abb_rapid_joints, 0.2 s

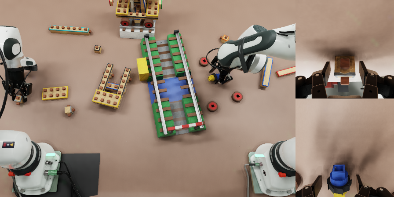R joints 11 16 13 -144 34 157 63, 406 -314 20, -9 25 -96, -95 -32 0, 67. L joints 1 25 13 -133 13 116 13, 284 673 17, -70 11 -71, -15 -99 0, 55. Camera -93 19 1035, 35 1 -94, 0 -100 -1
T_ROB_R: MoveAbsJ [10.8,15.8,13.1,-143.6,34.0,157.1,63.2], vmax, fine, tool0;
T_ROB_R: g_MoveTo 66.7;
T_ROB_L: MoveAbsJ [1.1,24.8,12.7,-133.4,13.1,115.8,12.9], vmax, fine, tool0;
T_ROB_L: g_MoveTo 54.7;

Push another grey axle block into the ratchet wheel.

T_ROB_R: MoveAbsJ [10.8,15.3,13.0,-143.9,34.0,157.0,63.3], vmax, fine, tool0;
T_ROB_R: g_MoveTo 66.5;
T_ROB_L: MoveAbsJ [0.9,24.9,12.7,-133.2,13.1,115.4,13.1], vmax, fine, tool0;
T_ROB_L: g_MoveTo 55.2;
